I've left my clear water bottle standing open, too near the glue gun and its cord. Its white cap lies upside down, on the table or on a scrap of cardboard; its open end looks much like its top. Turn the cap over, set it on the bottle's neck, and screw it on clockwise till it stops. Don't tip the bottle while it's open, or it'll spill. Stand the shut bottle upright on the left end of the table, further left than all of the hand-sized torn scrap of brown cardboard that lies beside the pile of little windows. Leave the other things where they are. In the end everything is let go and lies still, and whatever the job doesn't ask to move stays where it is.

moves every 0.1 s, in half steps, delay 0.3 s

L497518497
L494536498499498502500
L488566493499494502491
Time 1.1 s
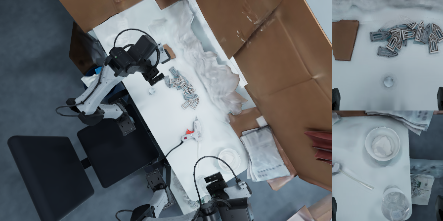C581 R558694206540588523548501413098 L491696326539589525554501416098

L483584489500492500491
L477608484500488500488
L474622484499486502492
L474632481497484503489
L474636481497484503492
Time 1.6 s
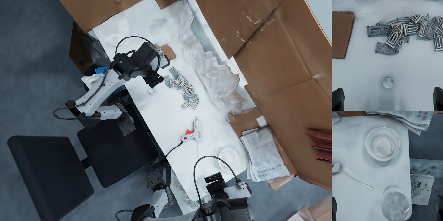C581 R558694206540588523548501413098 L489714325537589526556500417084

L474632481497484503489
L476626482499486504493
L479604485499488504493
L482584488499488504500
L489554494500490500500
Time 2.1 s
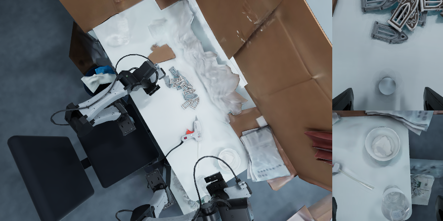C581 R558694206540588523548501413098 L485742322534590527562500422068

L493534496501492498500
L497516497
L498504499
L502498501
L503496503
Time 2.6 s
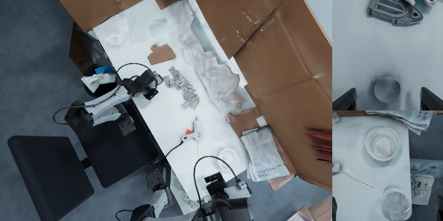C581 R558694206540588523548501413098 L482755320530591527566501425064

L503496503
L503496503
L503496503
L502496501
L503496500
L503496500
L502496501
L502496501
L503496500
L502496501
L502496501
L503496500
L502496501
L502496501
L502496501
L503496500
L503496500
L502496501
L502496501
L503496503
L503496500
L500512500
L498524499
L495532496
L494528498
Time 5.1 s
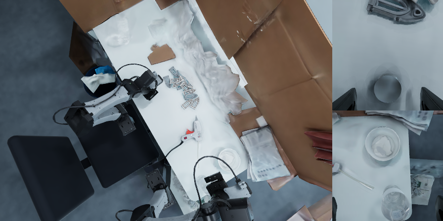C581 R558694206540589523548501413098 L482755320531591528566501425064

L496524499499500502492
L497522500499500502492
L498520499
L498520499
L497520500
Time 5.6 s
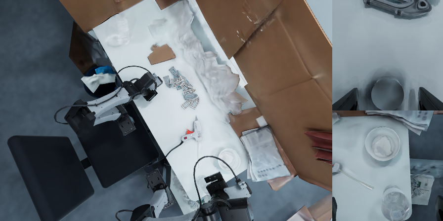C581 R558694206540589523548501413098 L482761320531591529566501425057

L497518500
L498512499499500502464
L498506499499500502464
L499502502500500500483
L499502502500500500488
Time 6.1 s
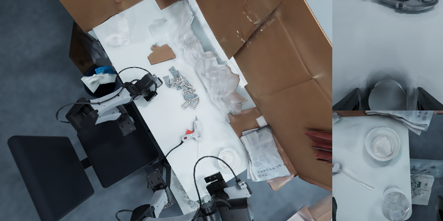C581 R558694206540589523548501413098 L482764320531591528566501425037

L500502500500500500488
L500502500500500500488
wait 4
R499500504505498497500 L500474500
R495498509512498495500 L500444500
R492496516520494491500 L519396490497498487490
R484486523530490486500 L546356489500496469490
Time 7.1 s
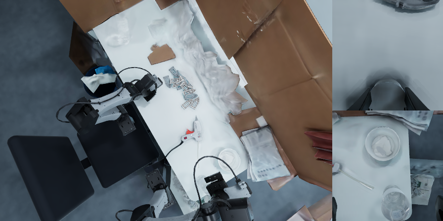C581 R558695206540589524548501413098 L480764318529592527566501425033

R476482532539486481494 L575346463492494447490
R471482541548480477494 L589358436479494434490
R466482550553472476493 L595380410462498430490
R463482555555468478495 L595394397449500430490
R462482559553462476494 L599400390441506433490
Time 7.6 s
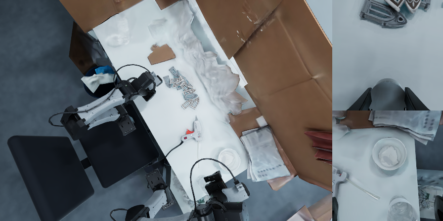C581 R558695209548579539551510415093 L487743314544586526566488426033

R460482561553458476500 L595400384436512437490
R456480560552454475494 L590406382428520446490
R453480560550452474495 L582410378423526455490
R450478560546448473494 L577420375421536466490
R447480558543448476500 L574426372419542475490
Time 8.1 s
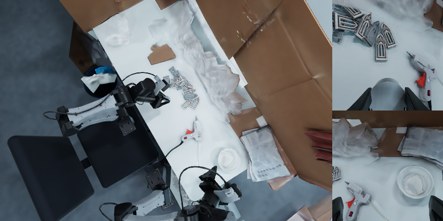C581 R555693219551548571571524433082 L509720293582557496541437434032

R448482553539446478494 L572426372422550485490
R445486551537444481495 L568422374424556492490
R444488549531442481494 L568408374429562495490
R443492547527442483500 L565400374434568498490
R447496545520444488495 L559404378442572504490
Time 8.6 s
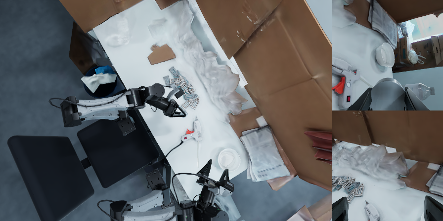C581 R552690228537520591590517460073 L526709274585532458514410460033

R453504539515450494500 L554410384450574510490
R461506528508460499500 L536424406461562512490
R466508519505468504500 L520438426473552511490
R473506514502476501500 L508450447481540510490
R476504514502480501500 L506456458488532505490
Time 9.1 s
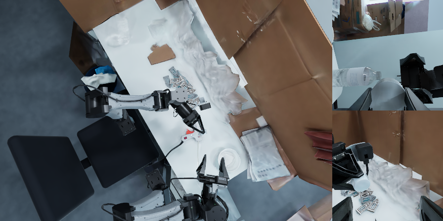C581 R545688236510502599599503490067 L543694253561509421502400490033

R481502510502484501500 L500468472492522504490
R485504506500488503500 L495474481496516499490
R488506505499492504500 L494478485497510497490
R489504504499494504500 L496476486498508496490
R489502504500494503500 L497478487500508497490
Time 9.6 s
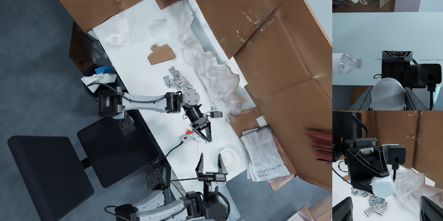C581 R543688237501501600600502499067 L545690247547505412507400498033

R489500504 L499480489500508497490
R489502504 L499480489500506497490
R492504504 L499482489500506497490
R492504504 L499482489500506497490
R492502504 L499482489500506497490
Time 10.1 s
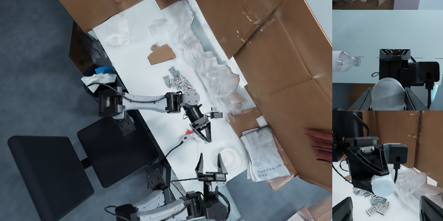C581 R543688237500501600600502500067 L545690247547504412507400499033

R490502502 L499482489500506497490
R489502504 L499482489500506497490
R489502504 L499482489500506497490
R490502502 L499486492
R492502504 L498492496
R490502502
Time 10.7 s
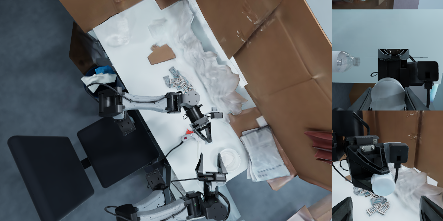C581 R543688237500501600600502500067 L545688246546504411505400499033

R490502502
R492502504
R492502504
R492502504
R492502504
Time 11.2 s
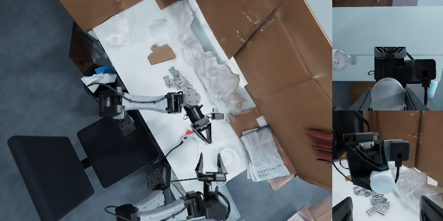C581 R542688238500501600600502500067 L544687246545503411505400499033

R492502504
R492502504
R493502502
R497502500
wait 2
R499502517
R499504530
R503502528
R511502525500506500495
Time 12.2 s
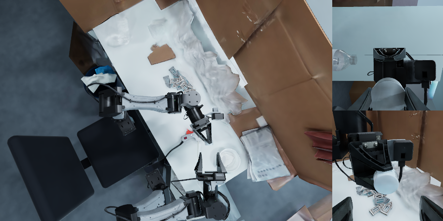C581 R541688239496501600600503504067 L544688246544503411505400499033

R512500523500508497495
R512498523500508497500
R513496519500508497500
R513494516501508496500
R513492516501508496500
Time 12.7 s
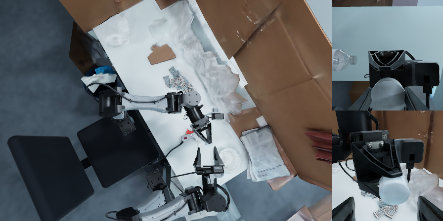C581 R540690244494501600600505506062 L544688246544503411505400499033

R512490517501508496500
R512490517501508496500
R514488511501508496500
R513486506502508494500
R513486503501508493500
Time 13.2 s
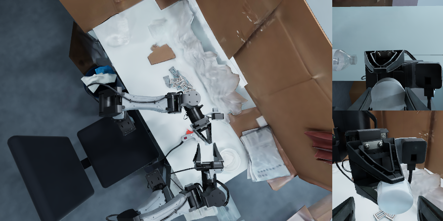C581 R539691248494502600600506506062 L544688246544503411505400499033

R510486500502506494500
R510486500502506494500
R509486502501504496500
R510488500500504497500
R510488500501504496500
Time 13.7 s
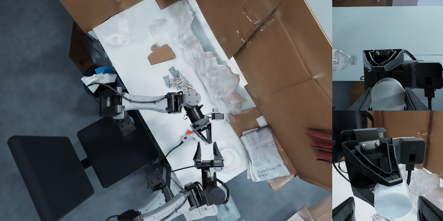C581 R540690248495502600600505505062 L544688246544503411505400499033

R507484501502504494500
R507484501502504494500
R507484501502504494500
R507486501501504496500
R507486501501504496500
